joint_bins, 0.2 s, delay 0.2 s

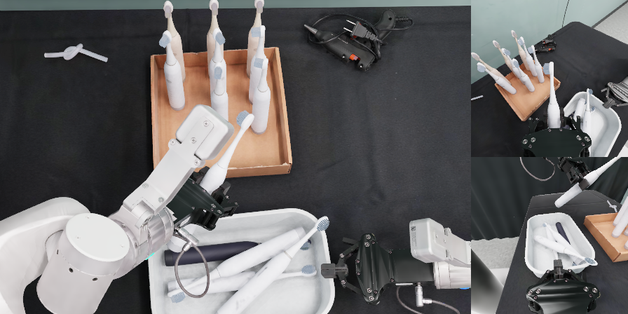R joints 26 50 -49 -77 39 -16 64, 368 -120 76, 3 96 -29, 100 -4 -1, 0. L joints -63 48 75 -117 -93 43 38, 454 34 186, 56 -44 -70, -64 -77 -3, 24. Camera 171 7 978, 37 0 -93, -1 -100 0

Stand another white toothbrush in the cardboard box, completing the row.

128 128 128 128 128 128 128 0 143 128 134 152 163 74 108 36
